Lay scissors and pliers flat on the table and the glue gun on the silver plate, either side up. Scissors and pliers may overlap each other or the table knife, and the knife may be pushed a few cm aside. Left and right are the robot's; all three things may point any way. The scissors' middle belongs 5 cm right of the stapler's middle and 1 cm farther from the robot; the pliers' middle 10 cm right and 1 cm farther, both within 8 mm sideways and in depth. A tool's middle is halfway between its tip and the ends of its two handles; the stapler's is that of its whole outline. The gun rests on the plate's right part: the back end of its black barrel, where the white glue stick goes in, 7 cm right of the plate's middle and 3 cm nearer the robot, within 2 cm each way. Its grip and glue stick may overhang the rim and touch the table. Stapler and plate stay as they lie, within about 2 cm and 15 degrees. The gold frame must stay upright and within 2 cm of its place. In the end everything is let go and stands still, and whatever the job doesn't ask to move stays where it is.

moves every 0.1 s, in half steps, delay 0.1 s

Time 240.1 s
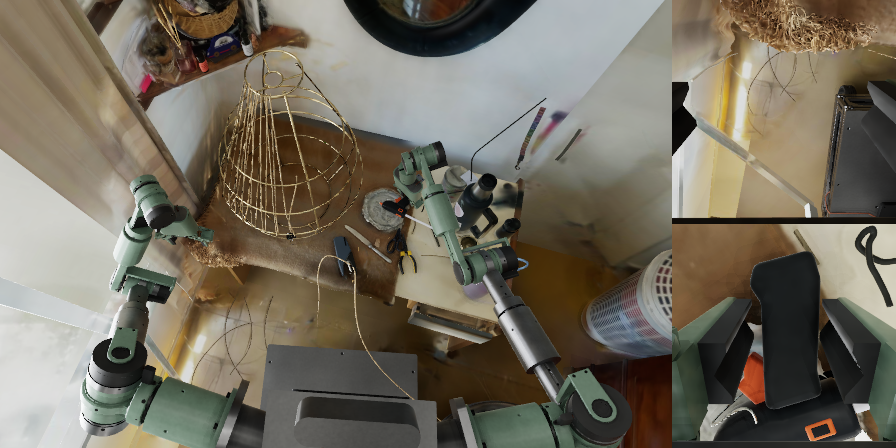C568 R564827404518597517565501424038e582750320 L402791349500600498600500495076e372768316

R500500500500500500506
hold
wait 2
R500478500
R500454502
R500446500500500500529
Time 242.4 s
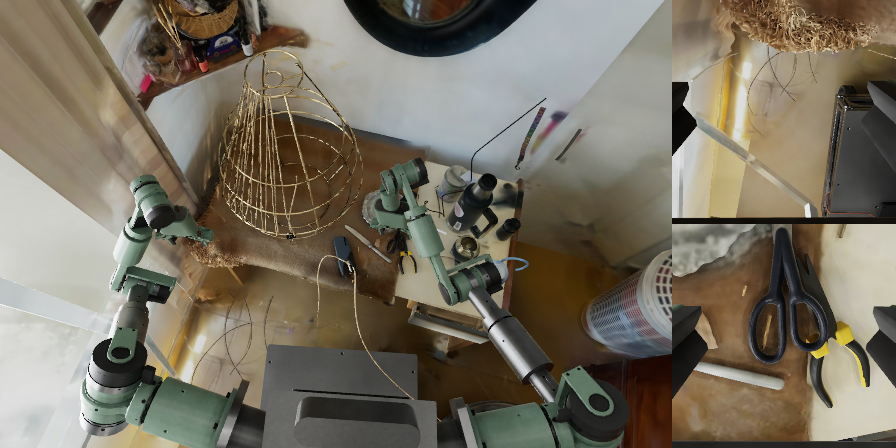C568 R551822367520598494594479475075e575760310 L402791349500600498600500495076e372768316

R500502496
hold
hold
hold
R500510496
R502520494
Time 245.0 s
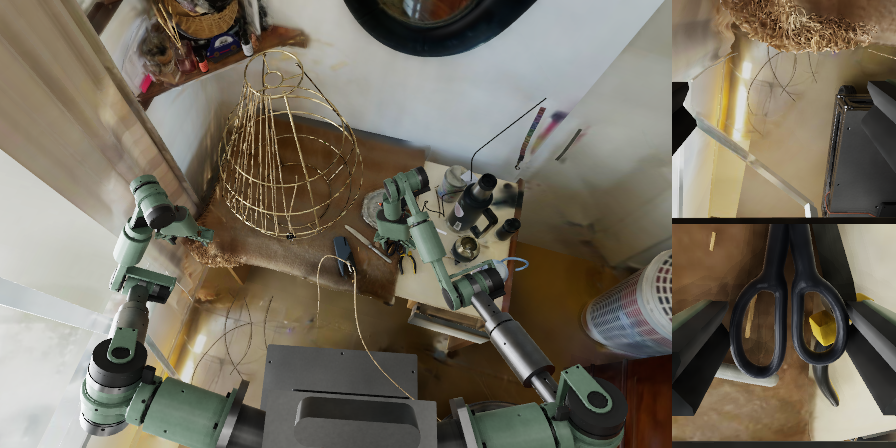C568 R552831360517597485594479472055e578764308 L402791349500600498600500495076e372768316

R493490478
R491492479496502502490e506506500
R493496484e508502504
R495496488
R495496486
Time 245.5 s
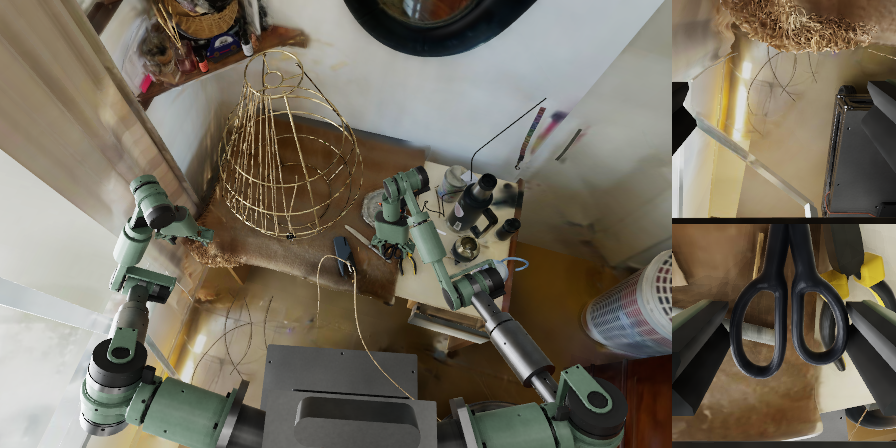C568 R550828355515597482593480470055e578764308 L402791349500600498600500495076e372768316

R493496484
R495498490
R493492486
R487484479500498500490
R483478479502494502490
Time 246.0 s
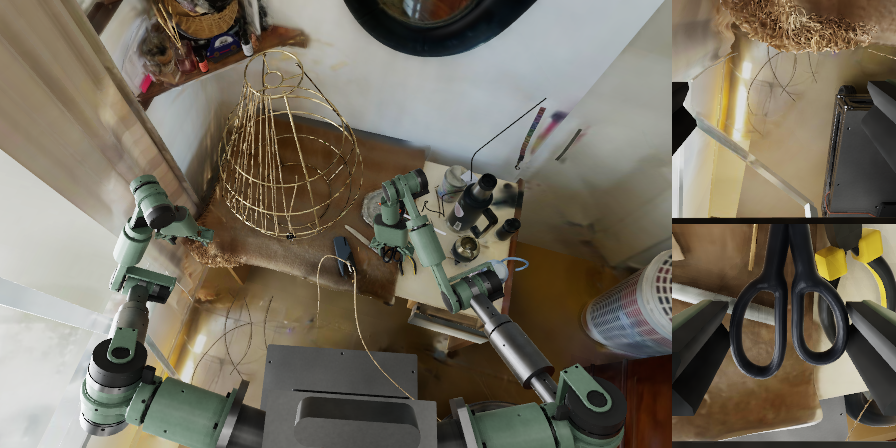C568 R548826352515597482593480470055e577766306 L402791349500600498600500495076e372768316

R483474481504492502490e504506496
R489486491e506504502
R498496498
hold
hold
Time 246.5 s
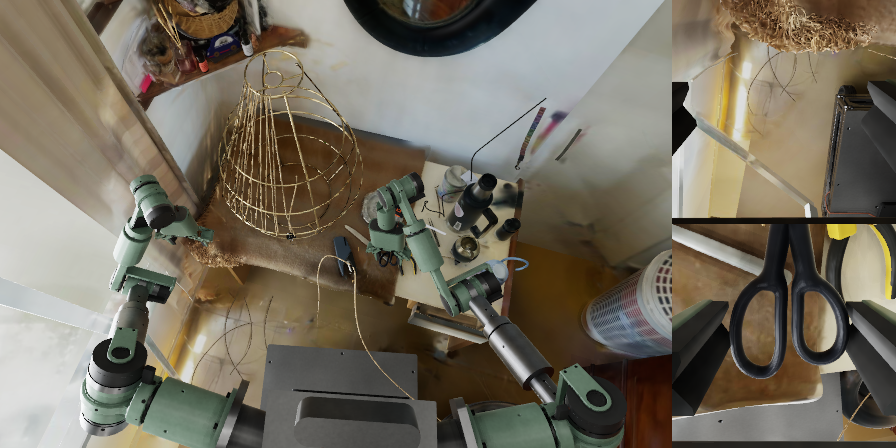C568 R545823348515598484595481474055e577767305 L402791349500600498600500495076e372768316

hold
R496502498500496502490e500504496
R488506497501488510490e501512490
R476512493501478518490e505522480
R467516490503468522490e506532470
R461514486508462528490e508538463
R459512486510460529490e509542455
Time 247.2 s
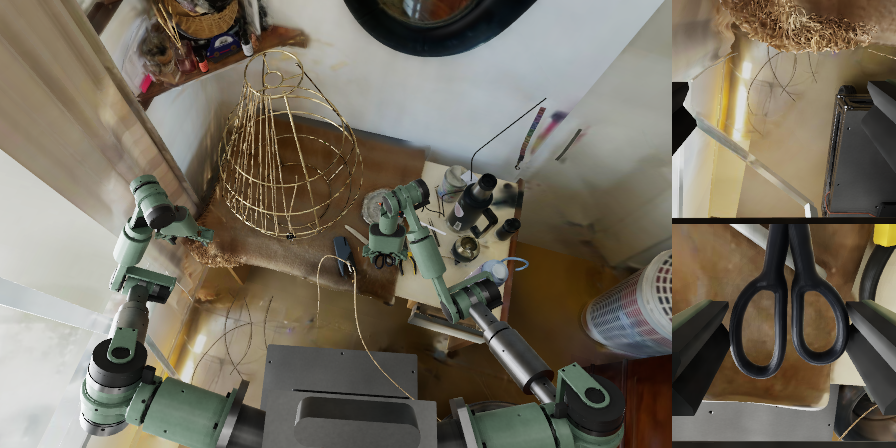C568 R540825347504599488600495493055e578772300 L402791349500600498600500495076e372768316

R463510484512458529490e509540453
R465504486514460527490e509538453
R473500488513464523490e507532457
R479496491513470519490e506528462
R486496493511480515490e506522468
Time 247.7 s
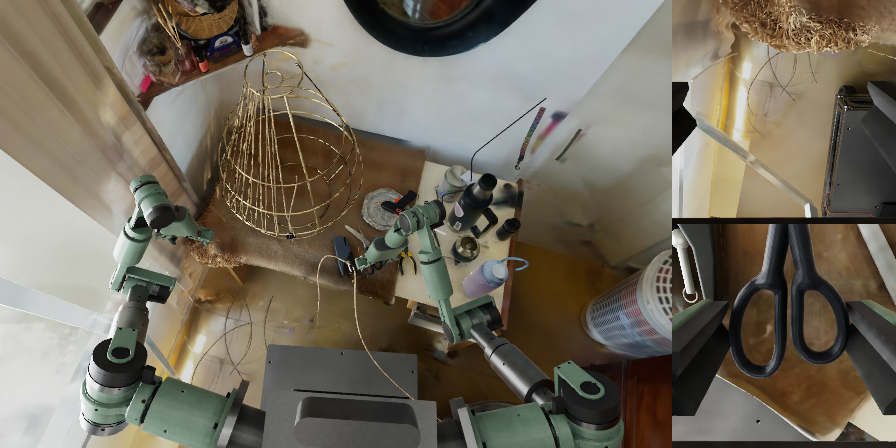C568 R531826344483598498594517531055e580781290 L402791349500600498600500495076e372768316

R492498494507488510490e505514480
R496500496502496504490e502506492
hold
hold
hold
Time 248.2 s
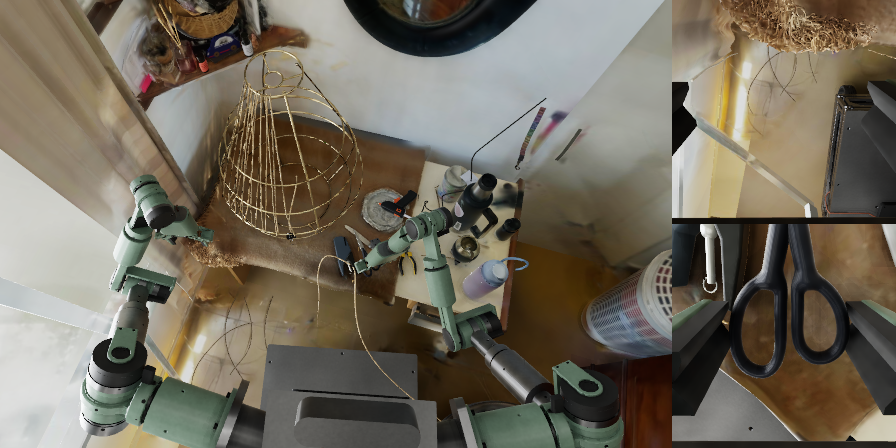C568 R530825343477597500590521539055e581784286 L402791349500600498600500495076e372768316

hold
R500504500496498498490
R498510500492498498490
R498510500492500498490
R498508500492500498490e520492527
R498508500494500498490e526492529
R502508502496498498490
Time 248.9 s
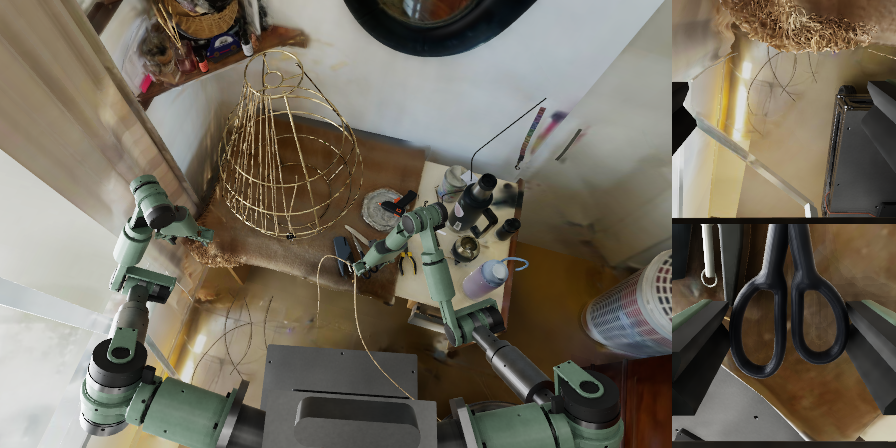C568 R529828342478597493590523538055e582782289 L402791349500600498600500495076e372768316

R500506500496498498490
R498506500496500498490
R500506500496500498490
R500504500e517494519
R498504500496500500490e521494521
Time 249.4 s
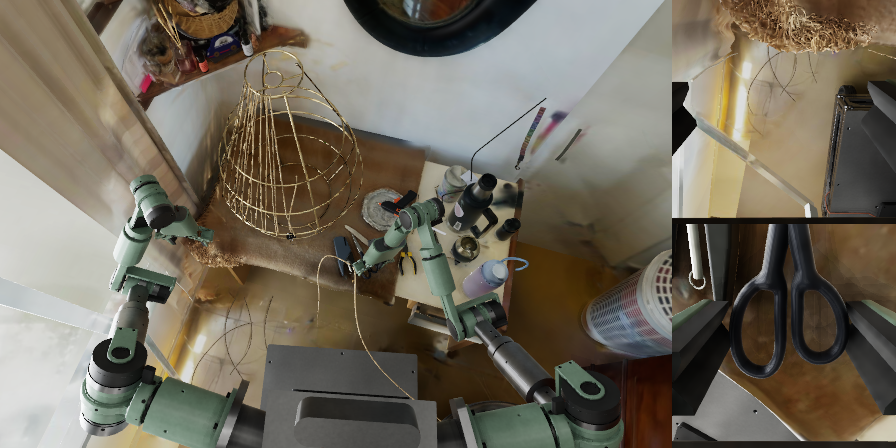C568 R529830342479597489590523537055e584781292 L402791349500600498600500495076e372768316

R502504502
R500504502
R500506500498500498490
R500506500
R500504500e517498511
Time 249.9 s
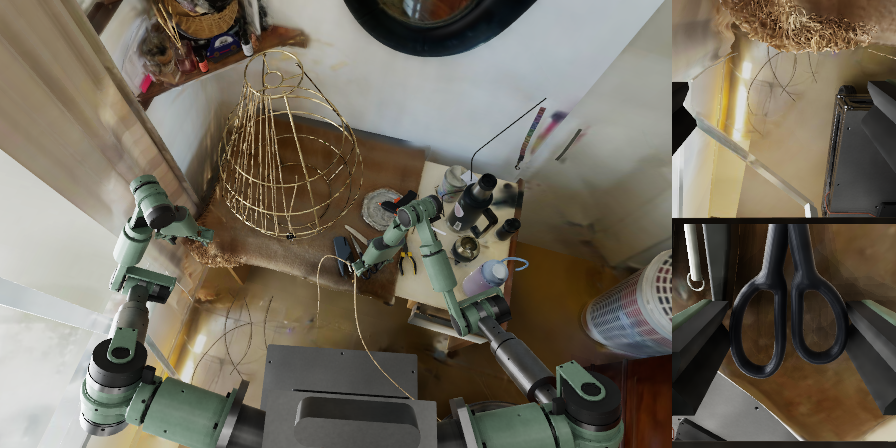C568 R529831342480597487590524537055e586780295 L402791349500600498600500495076e372768316

R500504500e519498511
R502504502
R500506500
hold
R500502500498500500514
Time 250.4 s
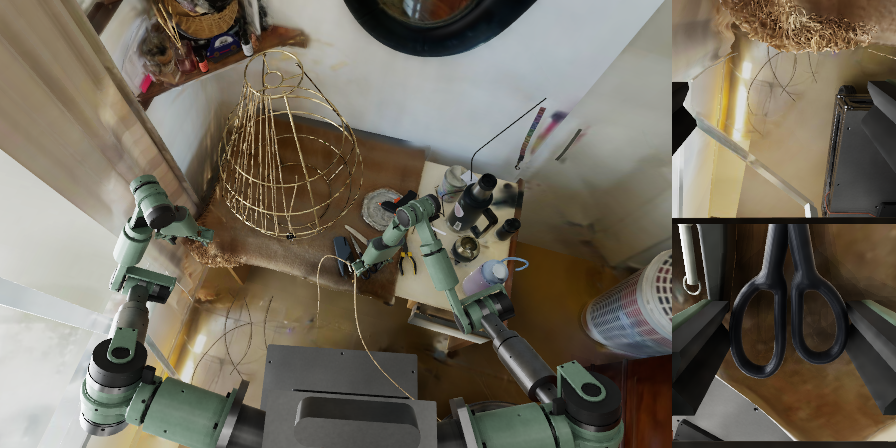C568 R529832342480597487590524537055e588780296 L402791349500600498600500495076e372768316

R500500500498500500512e508498508
R500500500500500500511
R502500500500500500506
hold
hold
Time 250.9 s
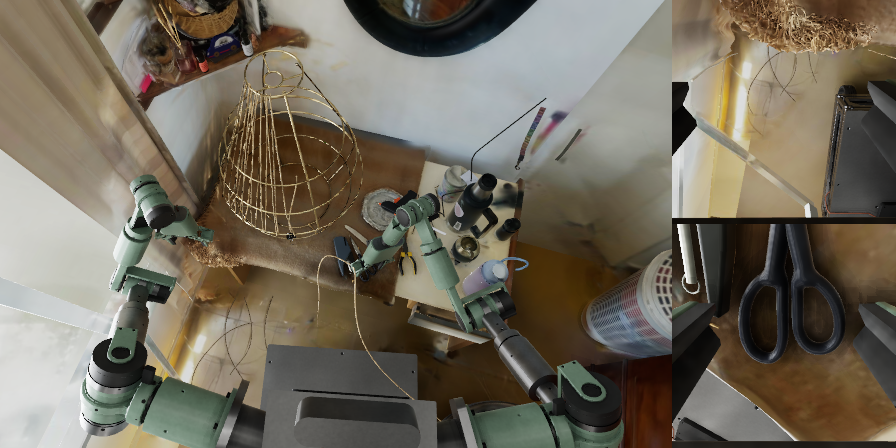C568 R529832342480597486590524537065e589779297 L402791349500600498600500495076e372768316

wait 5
R503504510504500502500
R507508518508500502500
R509508521
R507504522
R505502524502502498500
R504502526
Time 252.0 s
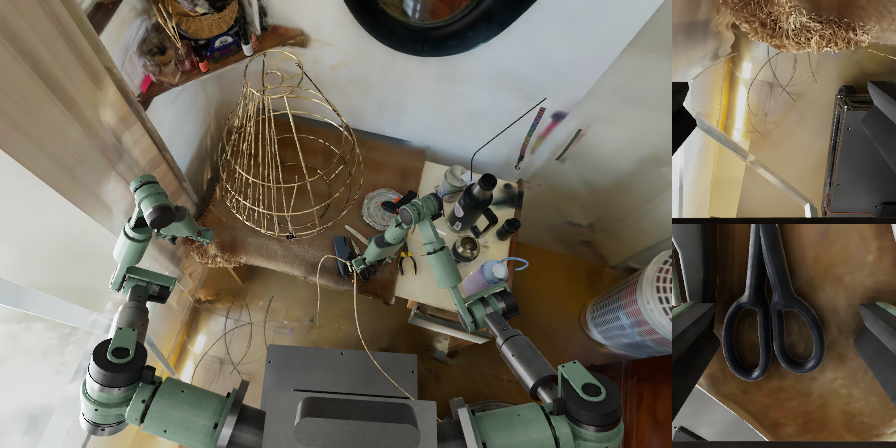C568 R530833346479597489590524537066e591779298 L402791349500600498600500495076e372768316

R504502526502500496500e507484522
R506502526e507484524
R505484516508498496500
R502466500512500493500
R512448499519508489486
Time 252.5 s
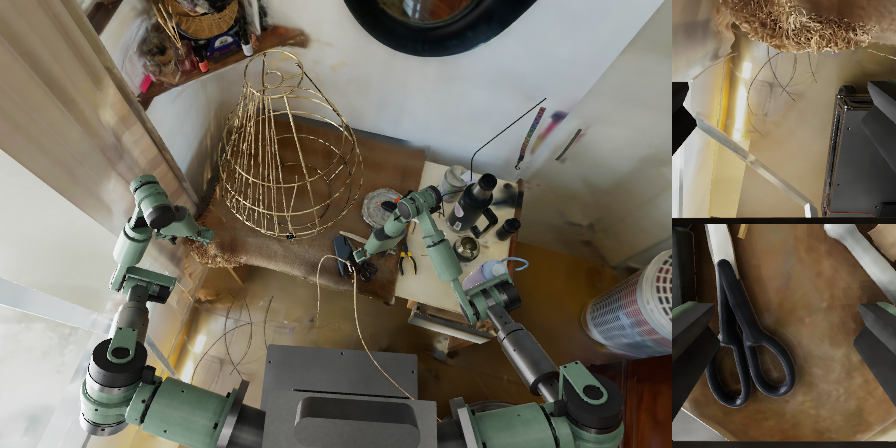C568 R531831352483598494591518538066e591776302 L402791349500600498600500495076e372768316

R524436503525514486486
R516462503515508491490
R506492500
hold
hold
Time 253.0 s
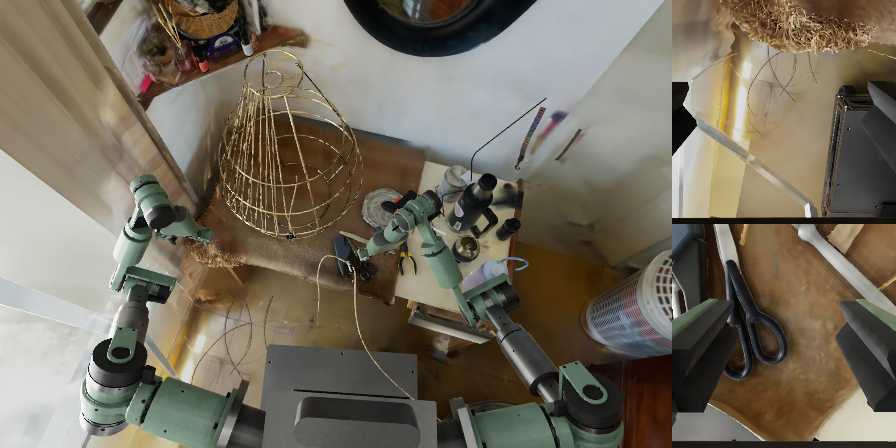C568 R534821352490599507594508534051e591777301 L402791349500600498600500495076e372768316

hold
R498502498500496500500e498500498
R495506490502484498500e496506492
R493512480502472496500e493512484
R488518471502462496500e489516477
R488520467504458496500e486518471
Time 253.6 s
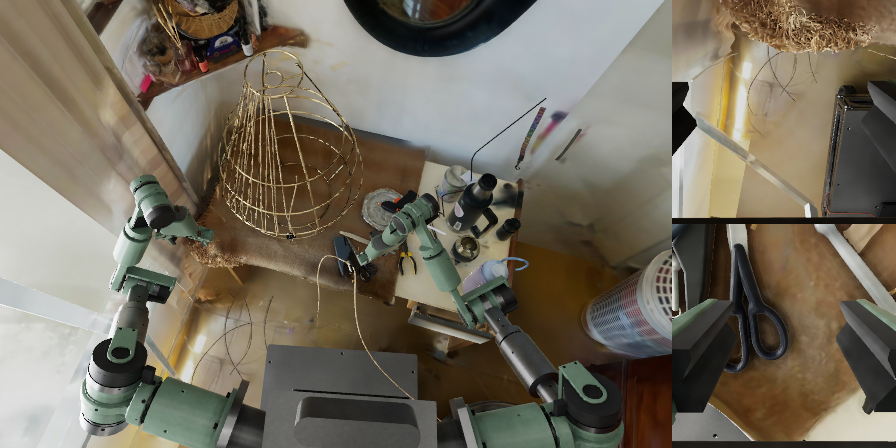C568 R533823350490599507588505548051e590778299 L402791349500600498600500495076e372768316

R488520465504458496500e486518471
R488518467502460496500e486516473
R490514473502468496500e489512479
R493508482502482498500e493506486
R498504494500492500500e498502496
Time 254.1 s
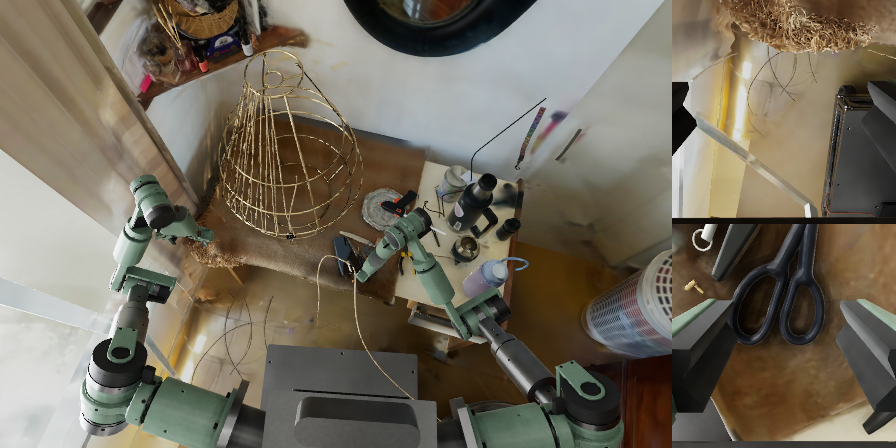C568 R530827342492599506567501575051e587782292 L402791349500600498600500495076e372768316

hold
hold
hold
hold
R500508500500500500524
R498516498500500500524
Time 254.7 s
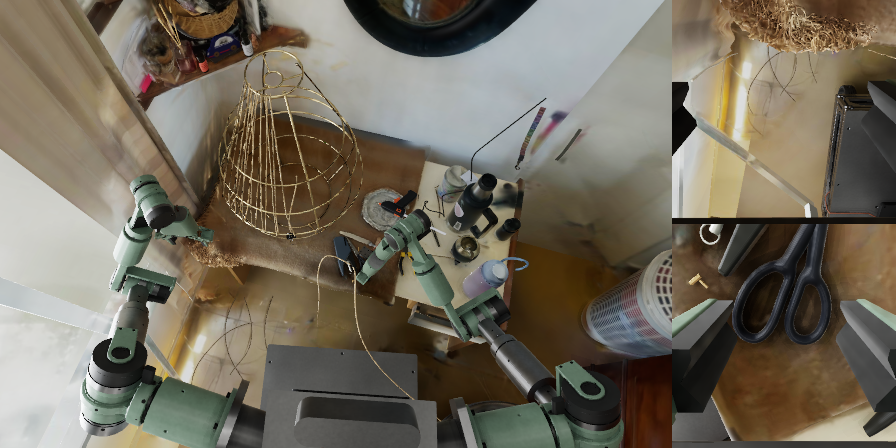C568 R530828342492599506565501576054e587783292 L402791349500600498600500495076e372768316

R498520498500500500518
R498522498
R500520498e518502507
R500518498e521500511
R500516502
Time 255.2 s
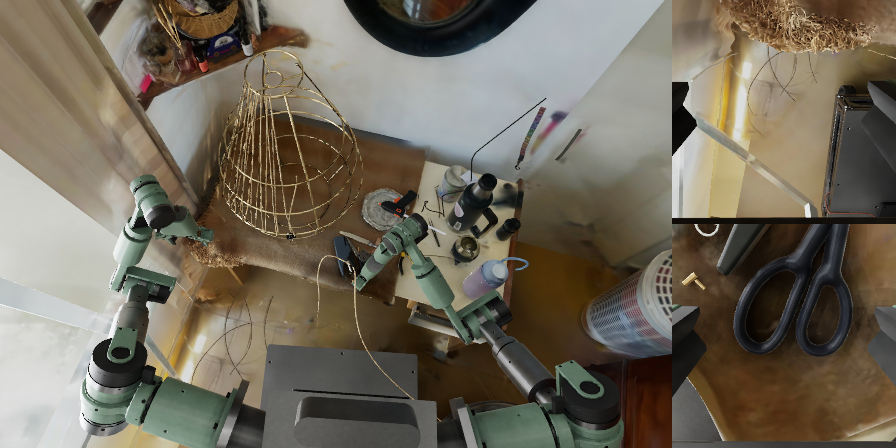C568 R529834340492599506565501576076e589784291 L402791349500600498600500495076e372768316

R498514502
R500506500500500500460
R500502500500500500460
R500500500500500500460
R498500500500502500460
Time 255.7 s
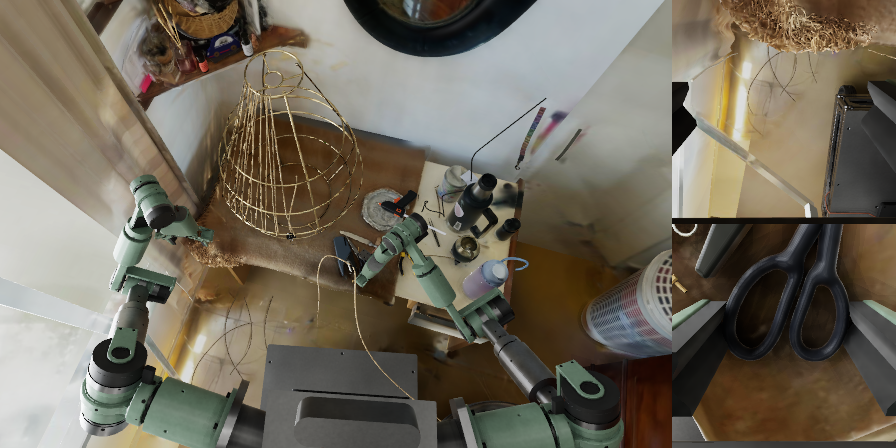C568 R530835342492599506565500576056e590784291 L402791349500600498600500495076e372768316

R500498500500500500460
R500498500500500500460e506498508
R500496500500506500490
R500494500500512500490
R500498500500514500490
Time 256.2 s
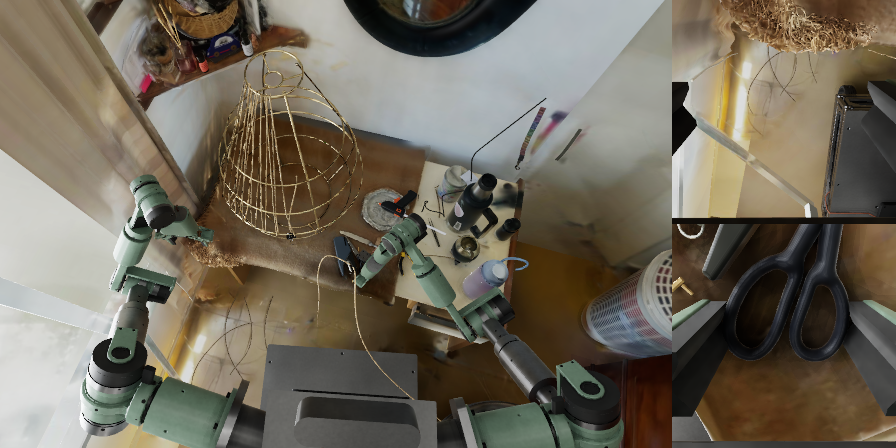C568 R530835341492599506567501574056e590784292 L402791349500600498600500495076e372768316

R500500500500516500490
R500500500500510500518e506498508
R500500500500502500518e509496510
R502500502500498500517
R500500500500500500508
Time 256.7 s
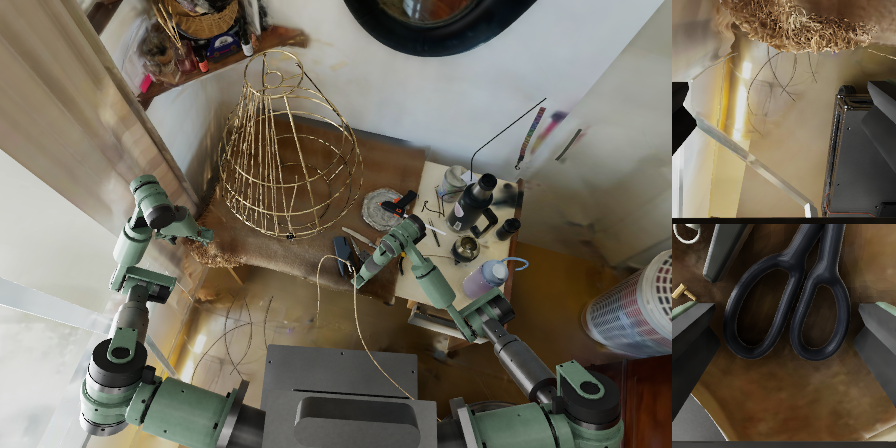C568 R529835340492600506573501568069e590784292 L402791349500600498600500495076e372768316

hold
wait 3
R504478500502504498500
R506456502502510498500
R513446511506518496475
R519446515510524495475
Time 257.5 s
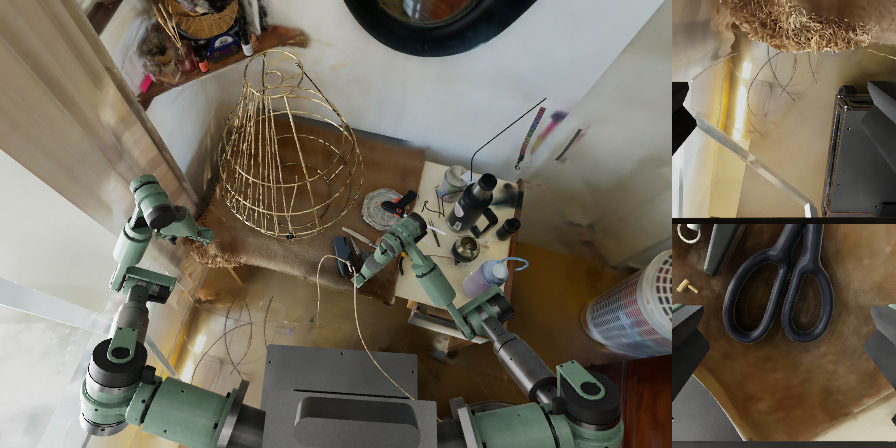C568 R531829341495600508577499564071e590782293 L402791349500600498600500495076e372768316

R513470509506514498481e503490516
R504492502e509494512
R500500502500500500506
hold
hold
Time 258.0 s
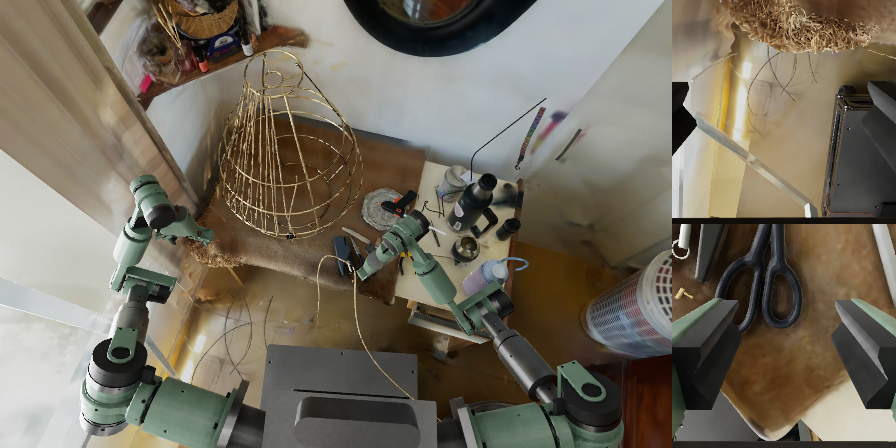C568 R533824342497599512582496557047e589781296 L402791349500600498600500495076e372768316

hold
R509496514502508500500e496500500
R533490542504526498500e488498497
R564486568506546496500e480494495
R589490575504558494500e476494495
R600496562501558490500e474492496
R594502538499550490500e478494495
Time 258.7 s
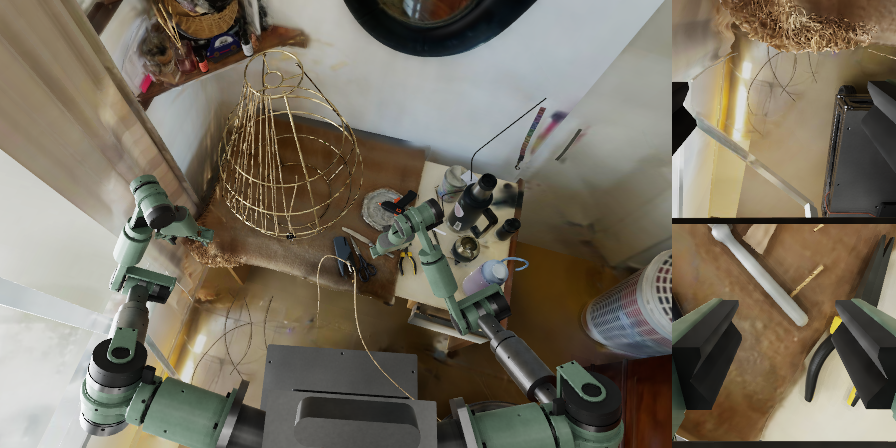C568 R548821357506599515596490525047e585779295 L402791349500600498600500495076e372768316

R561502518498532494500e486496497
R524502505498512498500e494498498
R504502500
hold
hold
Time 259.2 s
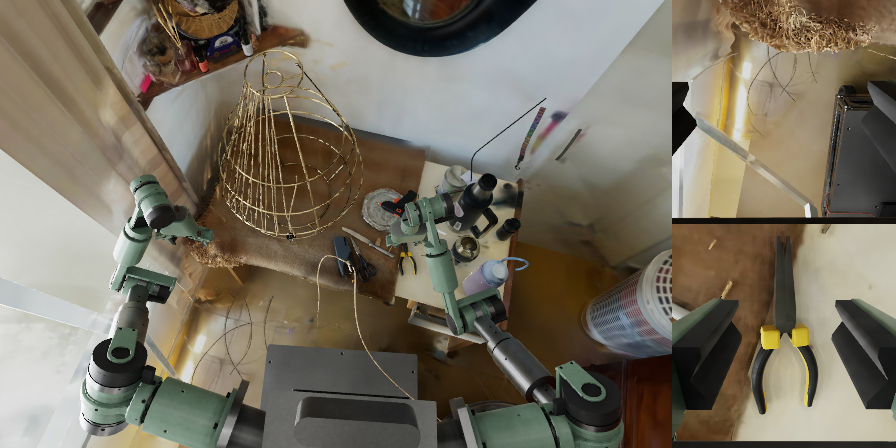C568 R559821361513598513599486506047e583778295 L402791349500600498600500495076e372768316

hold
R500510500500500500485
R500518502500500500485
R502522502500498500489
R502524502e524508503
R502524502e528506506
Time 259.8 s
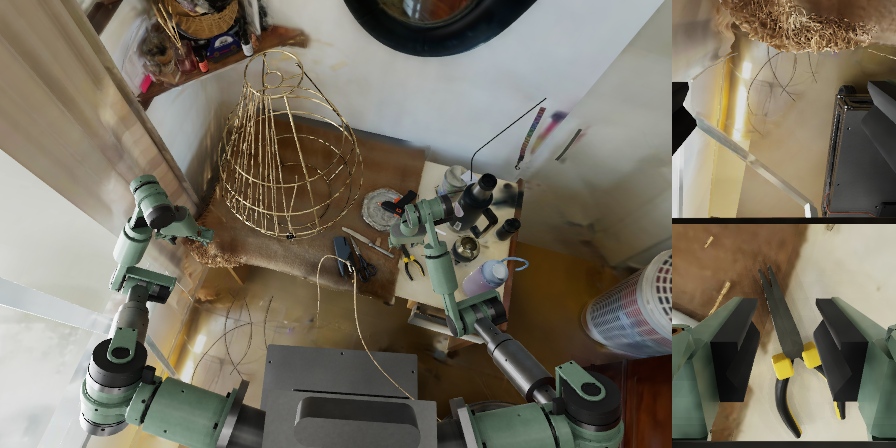C568 R558825361512598513599487507030e583779294 L402791349500600498600500495076e372768316

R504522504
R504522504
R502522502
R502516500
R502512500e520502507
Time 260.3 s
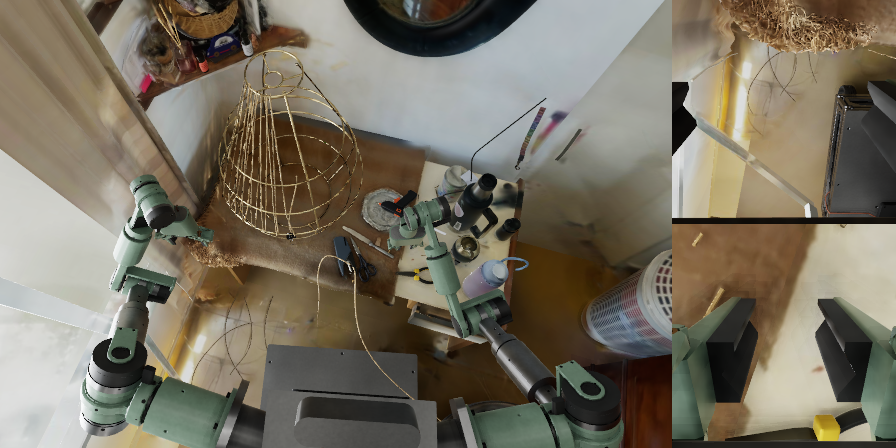C568 R559830362512598513599487507031e587781294 L402791349500600498600500495076e372768316

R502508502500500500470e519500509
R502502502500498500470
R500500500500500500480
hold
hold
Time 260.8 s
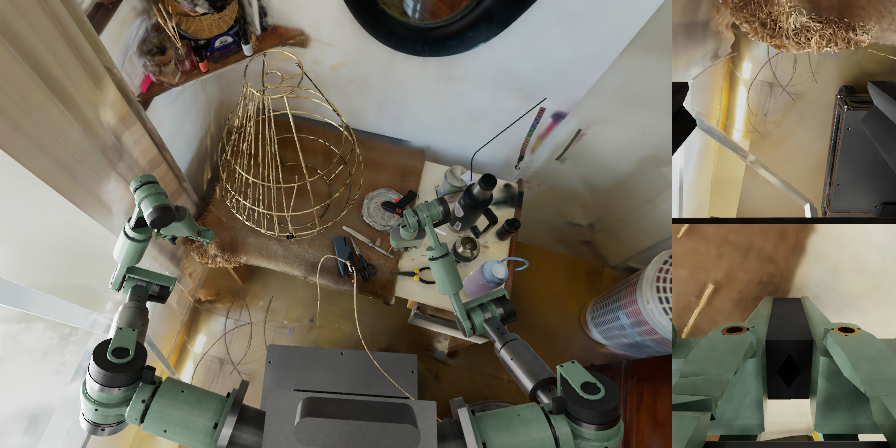C568 R560832361513598512599487507000e589781294 L402791349500600498600500495076e372768316

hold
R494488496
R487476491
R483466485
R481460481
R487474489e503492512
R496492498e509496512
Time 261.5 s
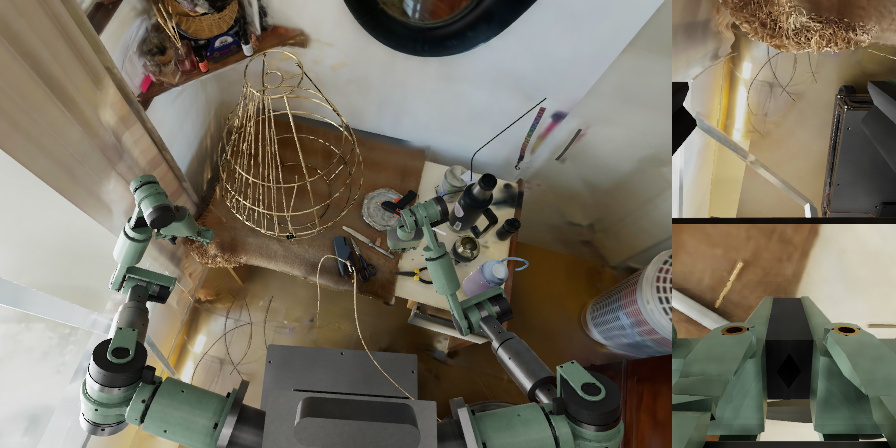C568 R556826358512599512599487507000e587780295 L402791349500600498600500495076e372768316

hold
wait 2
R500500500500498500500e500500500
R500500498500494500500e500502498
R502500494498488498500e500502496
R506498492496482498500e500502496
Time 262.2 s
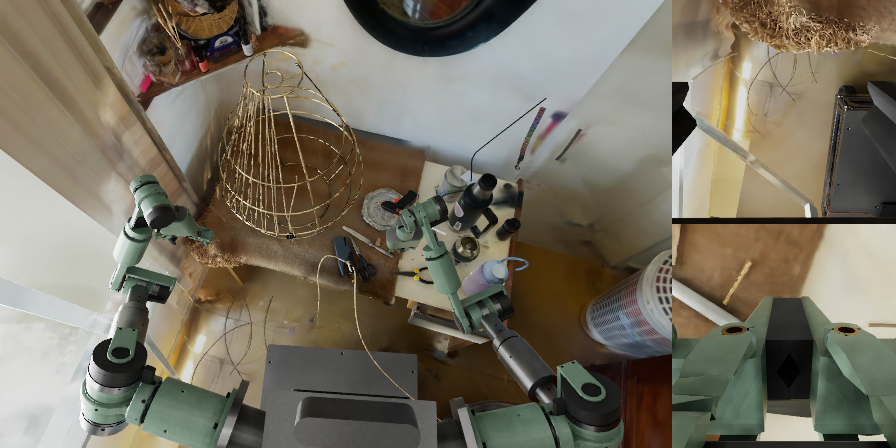C568 R556825358512599512599487510000e588780296 L402791349500600498600500495076e372768316

R507496490494476500500e502504494
R507496488494472500500e504506494
R509498483494470498500e504506492
R511496483494466498500e501508490
R511496481492462498500e501508490
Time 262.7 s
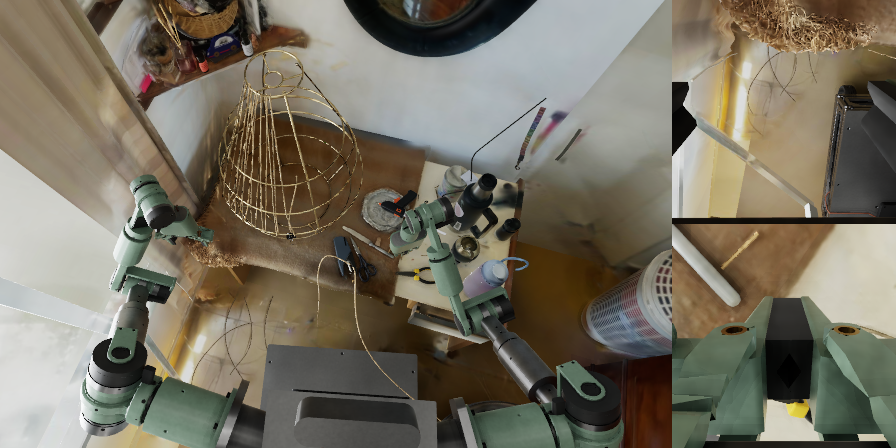C568 R557823355510599510592487536000e588781295 L402791349500600498600500495076e372768316

R511496479492460500500e503508490
R513496479492460500500e503508488
R515496479492458500500e503508488
R515496479494456500500e503508488
R515496477494458500500e503510486
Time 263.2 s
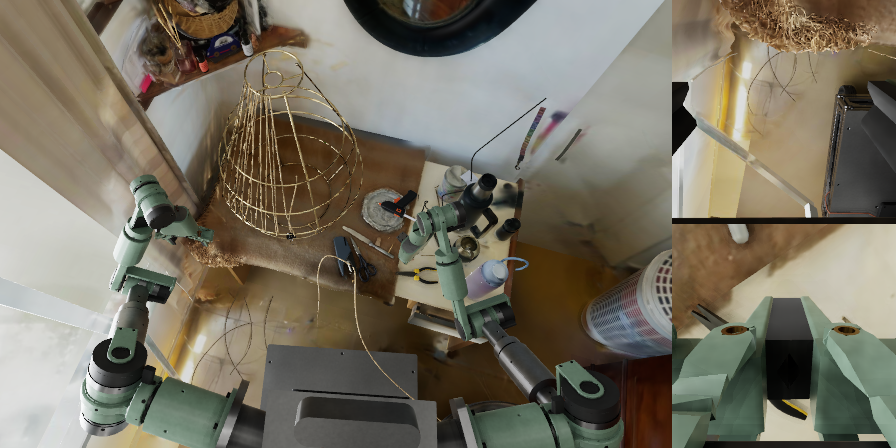C568 R561822350507600507571490570000e589783292 L402791349500600498600500495076e372768316

R515496477494458500500e503508488
R515496479494458500500e503508488
R515496479494460502500e503508488
R515498479494464502500e503508488
R513498481496466500500e503506490
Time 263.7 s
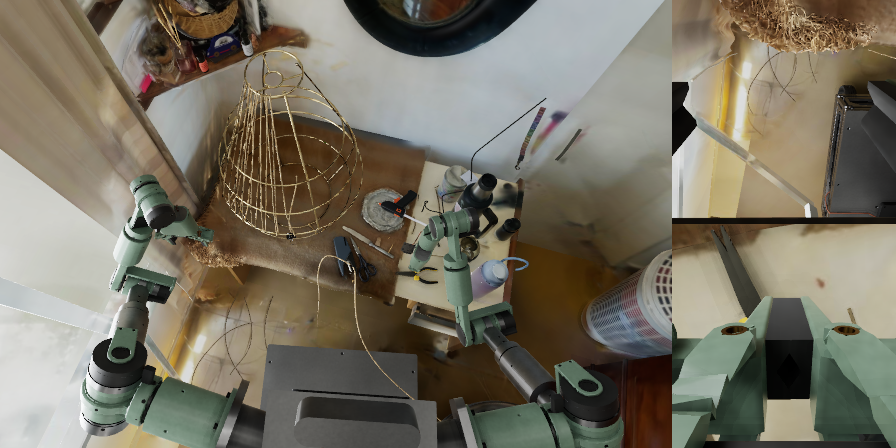C568 R565821344504600504538495592000e590785289 L402791349500600498600500495076e372768316

R513498483496468500500e503506490
R511498483496472502500e502506492
R509498487498478502500e502504492
R507498490498482502500e502504494
R506498492498486500500e502502496
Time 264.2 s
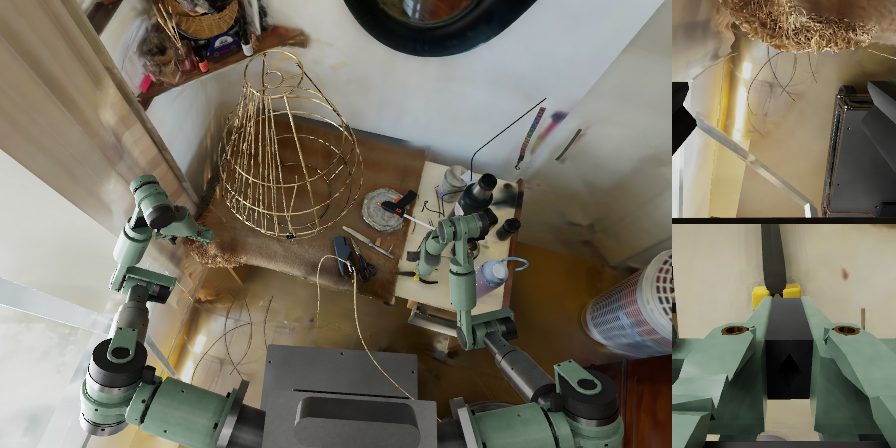C568 R568820340502600502512498599000e591786287 L402791349500600498600500495076e372768316

R504500496500492500500e502502498
Re500502498
hold
hold
hold
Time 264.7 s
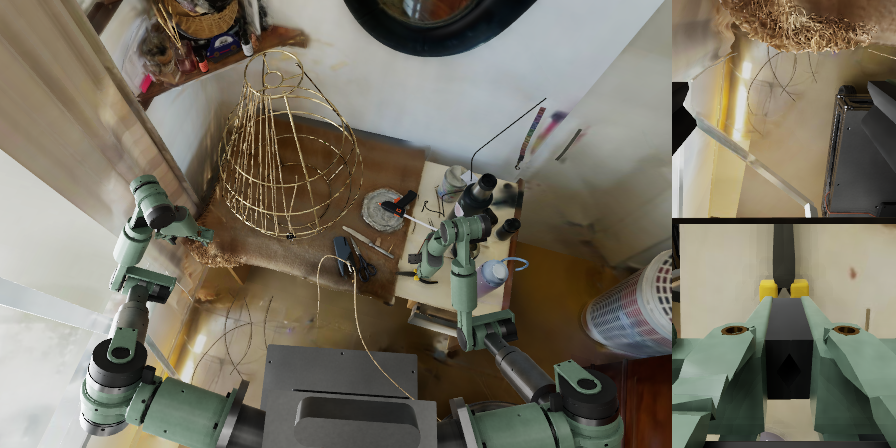C568 R568820339502600501507498600000e591787286 L402791349500600498600500495076e372768316

hold
R496506498500500500540
R494514498500498500540
R492520500500498500540
R492522500500500500528
R492524500500500500513e516506497
R494526500500500500506e522506499
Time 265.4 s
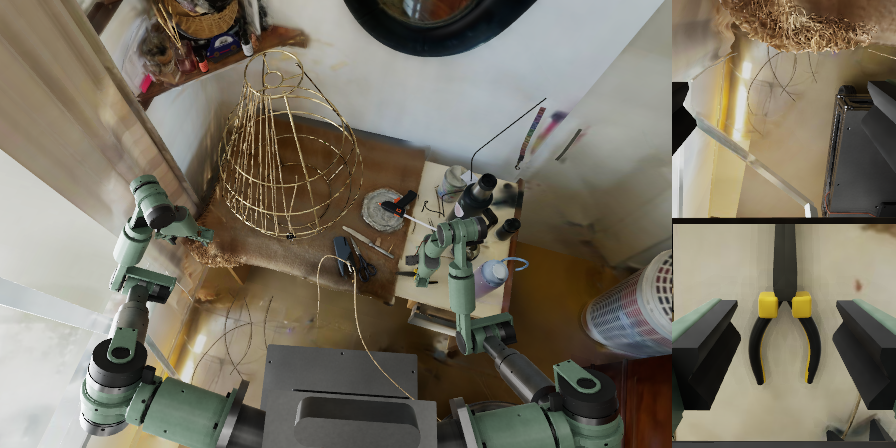C568 R567824339502600502506498600050e591788284 L402791349500600498600500495076e372768316

R498526500
R498524498
R500514498
R500514500
R500518500e518504503
